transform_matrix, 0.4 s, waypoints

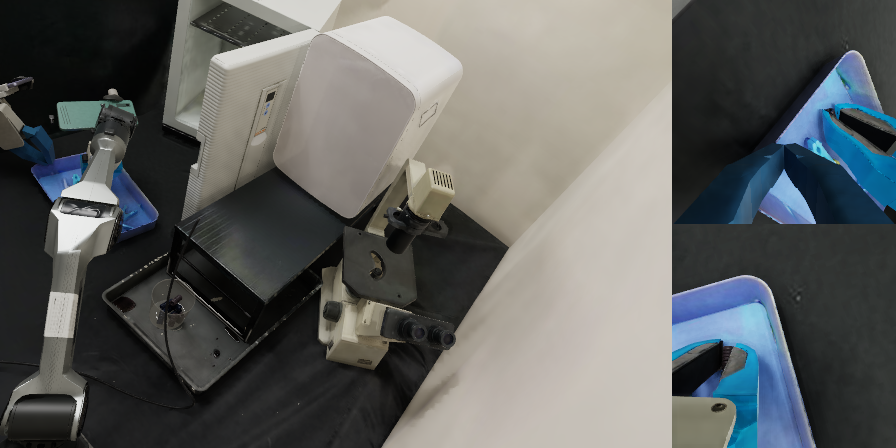R 405 208 13, 15 46 -88, 90 -43 -7, 11. L 329 276 47, 46 -37 -81, 53 -61 59, 0. Camera -109 -565 900, 71 23 -67, 57 -75 35
right matrix: 0.408 0.901 0.148 0.405 0.778 -0.428 0.460 0.208 0.478 -0.073 -0.875 0.013; gripper: 0.011
left matrix: 0.713 0.529 0.460 0.329 0.696 -0.614 -0.372 0.276 0.086 0.586 -0.806 0.047; gripper: 0.000

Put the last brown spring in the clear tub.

right matrix: 0.403 0.902 0.152 0.406 0.780 -0.426 0.458 0.208 0.478 -0.066 -0.876 0.023; gripper: 0.000
left matrix: 0.712 0.535 0.455 0.327 0.696 -0.622 -0.358 0.278 0.092 0.571 -0.816 0.044
